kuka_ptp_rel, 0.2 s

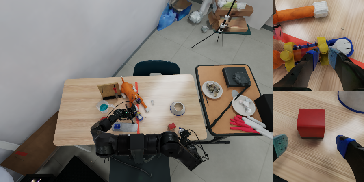R joints -25 41 -17 49 18 23 47, 164 -288 41, 80 35 -48, 40 -92 0, 75. L joints -34 -25 69 58 -28 -27 7, 306 1 48, 26 -67 -69, -93 -36 0, 13. Camera -122 -6 1276, 46 1 -89, -2 -100 -1

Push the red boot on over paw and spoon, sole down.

R: PTP_REL {A1 2.09, A2 -1.09, A3 -0.55, A4 -0.83, A5 -0.28, A6 -0.05, A7 -1.03}
R: GRIP(74.1)
L: GRIP(0.0)
